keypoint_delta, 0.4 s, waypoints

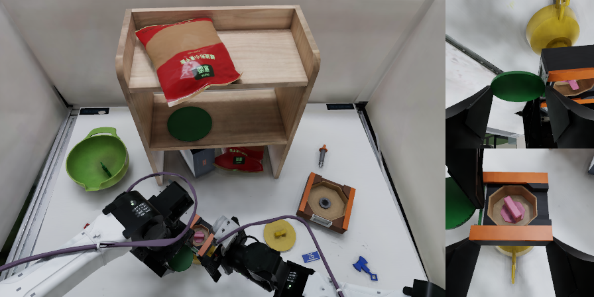R -20 727 199, -78 33 53, 56 1 83, 78. L -96 700 166, 4 100 6, 58 -8 81, 64. Camera 831, 1 83 56, 100 -2 0

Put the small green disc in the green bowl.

R500500500523500534477500467 L494482489492504488497496494
